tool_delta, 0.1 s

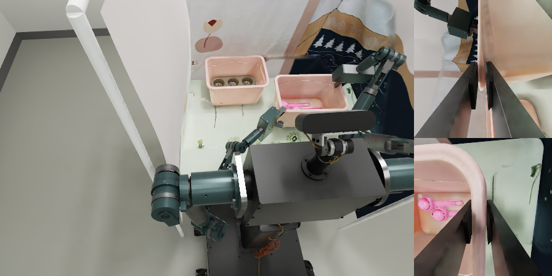R 644 965 855, -10 96 28, 100 10 2, 13. L 343 955 694, 72 3 70, -1 100 -3, 8. Camera 1157, 0 87 50, 100 0 0

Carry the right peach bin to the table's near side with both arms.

R489501499500500501487 L506502493499501501492
